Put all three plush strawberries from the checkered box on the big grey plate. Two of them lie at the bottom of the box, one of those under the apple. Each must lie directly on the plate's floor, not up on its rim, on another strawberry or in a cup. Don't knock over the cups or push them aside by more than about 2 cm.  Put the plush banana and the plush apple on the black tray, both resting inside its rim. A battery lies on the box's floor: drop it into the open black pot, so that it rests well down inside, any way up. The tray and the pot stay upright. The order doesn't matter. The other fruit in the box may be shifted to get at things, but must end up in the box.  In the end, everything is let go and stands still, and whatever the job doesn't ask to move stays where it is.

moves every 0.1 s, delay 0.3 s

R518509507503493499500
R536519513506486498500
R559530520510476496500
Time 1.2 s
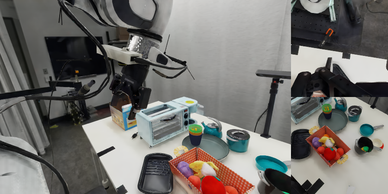C517 R474544355457590493433474569088e419469279

R574538525512468495500
R582541529512463495500
R585542531511461495500
R586541532510459495500
R587541533510459494500
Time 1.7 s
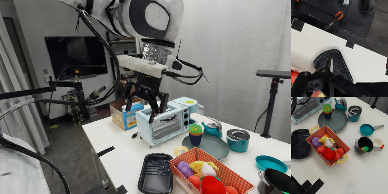C517 R489553361464593496417471548088e427466285

R588540533509458494500
R588540532508458494500
R586544531507458494500
R585549530506457493500
R568557524505461494500
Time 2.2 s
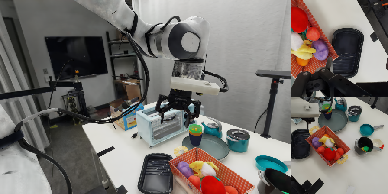C517 R519569372475597495403474497088e448465303

R552563517503464494500
R532555508502474496500
R518544502501482497500
R510523500500489498500
R506508499500494498500
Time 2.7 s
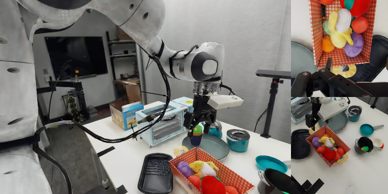C517 R543589381485599494415484450088e465472320

R504499499500496499500
R503497499
R503497499
R503497499
R503497499
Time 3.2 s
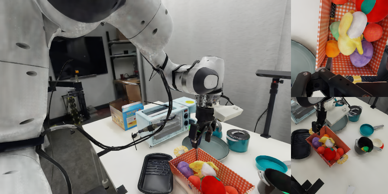C517 R546599382487599493421485441088e469476325

R502498499
hold
hold
hold
hold
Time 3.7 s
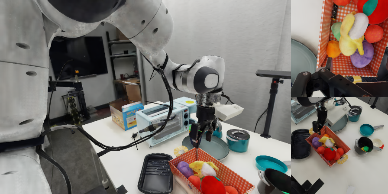C517 R547598382488599493422486439088e469476325

hold
R498512500500499500486
R497524500501498500486
R495540500501497500489
R494554500501496500500
R494558499500497501500
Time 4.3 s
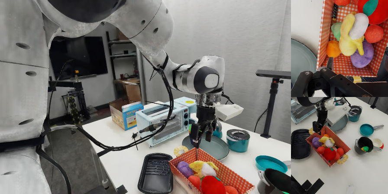C517 R547598382488599493422486439080e470476325

R494557499500497501500
R496549500
R496541500
R497532500
R497526500
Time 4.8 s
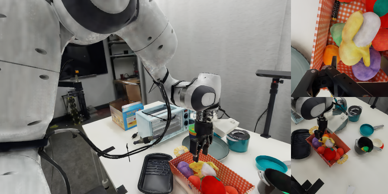C517 R545615381488599492426486435074e474480329

R497521501
R497519501
R497514501502502501460
R498510501502502501460
R498506501502502501460
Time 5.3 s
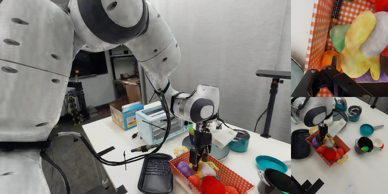C517 R544624381489599491426486434074e477484332

R498505501502502501460
R498504502502502501460
R497504502502502501460
R498497505502502501460
R499491508
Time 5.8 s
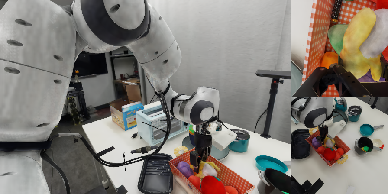C517 R544626380488599491426486434056e478484333

R500480511
R500470514
R497455512
R495444510
R487439507
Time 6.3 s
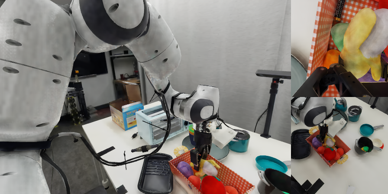C517 R545623382489599492426487434055e477483332

R480439506
R481458503
R485477500
R489494497
R491504495498502501490
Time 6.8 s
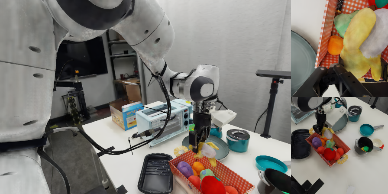C517 R544603387488599494426488433055e471478327

R493505496
R497502498
hold
R503498501
R503498501
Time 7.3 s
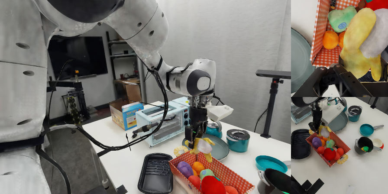C517 R540600386487599493426486435055e468475325

R503498501
R502498501
R502498502
R501499502
hold
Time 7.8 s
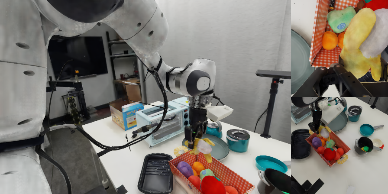C517 R540600386487599493425486435055e468475325

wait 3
R487501510499503500490
R472502519498506501490
R449503532495514502490
R431505540493520503490
R419506544491524504490
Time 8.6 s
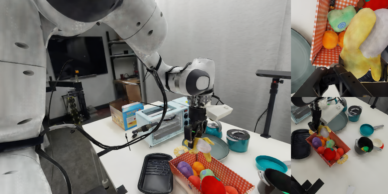C517 R540600386488599493425486435055e468475325

R415506544490526504490
R419517541489527505490
R423528538489528505490
R441553529489527505490
R457573522490524505490
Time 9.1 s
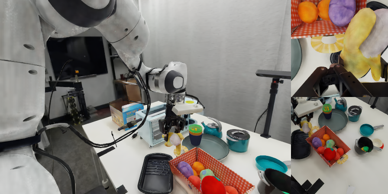C517 R515601404485598488411481459055e463476330

R480583515493517504490
R495585510496511503490
R502571507498507503490
R503556507500505503490
R503538507501504503490
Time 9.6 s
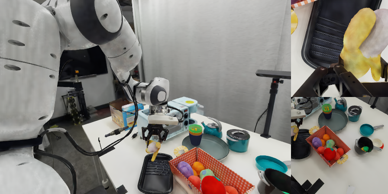C517 R495620412479596482404476486055e463482341

R502527506501503502490
R501515506501502502490
R500508506501502502490
R499507505501502502516
R498507504501502503516
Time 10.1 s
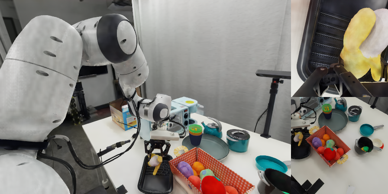C517 R496637412478596480404476490054e468492350

R498507503501502503516
R498507503501502503510
R498507503501502503500
R497507503501502503500
R497507503501502503500
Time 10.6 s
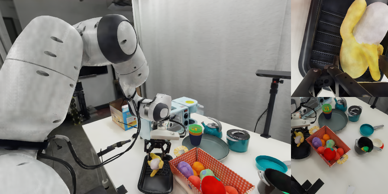C517 R496637413478596481403476490070e468492350

R497506502
R498505502
R499503502
hold
hold
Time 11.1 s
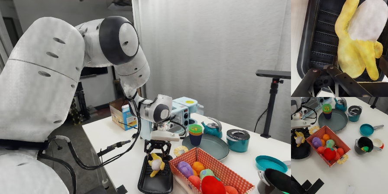C517 R496638413476595481404475492070e469493351

hold
hold
hold
hold
hold
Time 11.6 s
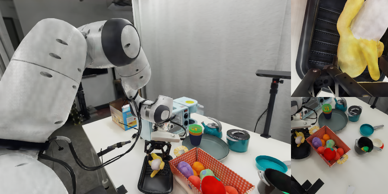C517 R496639414475595482404473491070e469493351

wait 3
R499486499
R497474500
R495450501
R492430499499501500500
R494413492499505499518
R498405485499509498518
R513416465499512498515
R528430446499513498506
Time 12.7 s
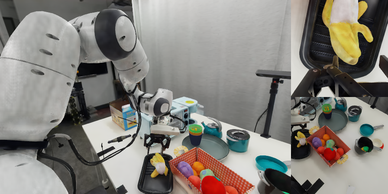C517 R496628416475596484404474491072e467488346

R543456430499515498500
R550475423499515498500
R552488421499514499500
R552492423500513499500
R552493427500512499500
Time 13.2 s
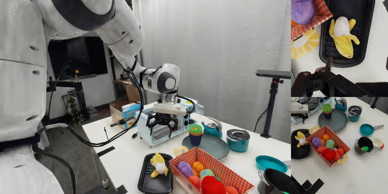C517 R507601406477597489403477504088e462475331

R553492430501512498500
R553494432501512498500
R554496433502512498500
R549502439502511499500
R545507446502510499500
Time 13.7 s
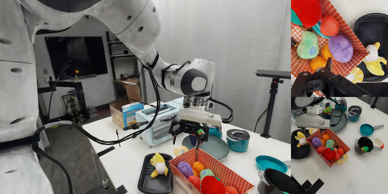C517 R528598381476597494405477519088e464472321

R535510462501507499500
R528513474500505499500
R517510489
R510507497
R506504501
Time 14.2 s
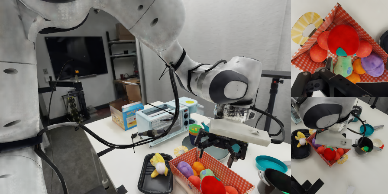C517 R548599356477597500408478533088e468473316

R505501501
R505501501
R504501500
R502501500
hold
